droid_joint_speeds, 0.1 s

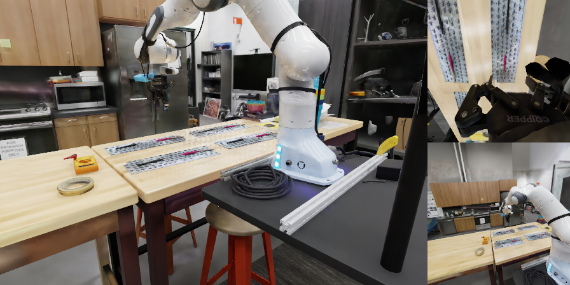R joints 45 36 -42 -100 28 126 87, 652 97 154, 0 0 -100, 99 -10 0, 87. Camera -413 720 358, 71 -64 -29, -67 -74 -1

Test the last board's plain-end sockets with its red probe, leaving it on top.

done
